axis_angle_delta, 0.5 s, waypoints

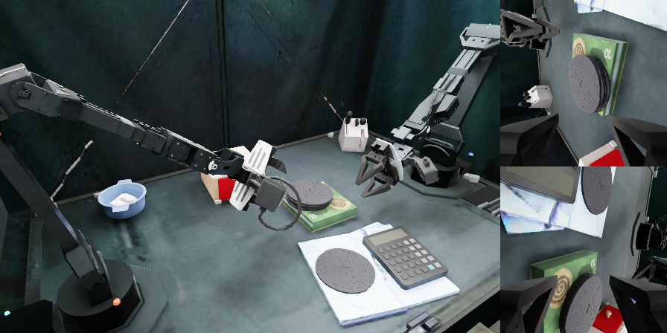R -29 -137 89, -7 82 -56, -5 56 83, 54. L 50 59 118, 10 -84 -54, -7 53 -84, 54. Camera -478 415 509, 77 -42 -48, -48 -88 -1

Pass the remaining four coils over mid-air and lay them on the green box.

done
